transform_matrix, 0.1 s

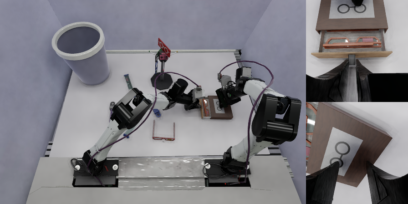R 321 -355 48, 30 14 -94, 41 -91 -1, 49. L 322 -217 31, -2 -94 -35, -100 3 -2, 12. Camera -112 42 851, 49 0 -87, -1 -100 0
right matrix: 0.862 0.409 0.300 0.321 0.384 -0.913 0.141 -0.355 0.331 -0.006 -0.943 0.048; gripper: 0.049
left matrix: -0.030 -0.999 -0.023 0.322 -0.348 0.032 -0.937 -0.217 0.937 -0.020 -0.349 0.031; gripper: 0.012

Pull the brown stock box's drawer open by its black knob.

right matrix: 0.863 0.408 0.299 0.321 0.386 -0.913 0.130 -0.356 0.326 0.003 -0.945 0.038; gripper: 0.050
left matrix: -0.019 -0.999 -0.037 0.320 -0.374 0.041 -0.926 -0.188 0.927 -0.004 -0.375 0.030; gripper: 0.000
